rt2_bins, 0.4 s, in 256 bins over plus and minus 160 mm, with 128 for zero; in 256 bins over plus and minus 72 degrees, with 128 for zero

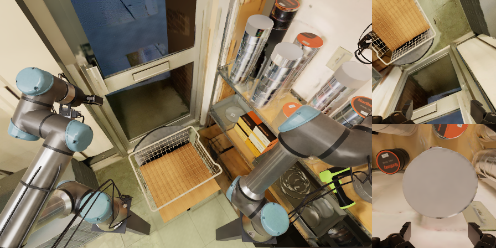R 596 -742 436, 22 -31 -93, 81 59 0, 87. L 369 427 314, 47 1 -88, -3 100 0, 88. Camera -119 11 966, 54 1 -84, 6 -100 2

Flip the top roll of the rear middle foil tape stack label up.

0 121 137 108 128 128 128 1 128 128 128 128 128 128 0
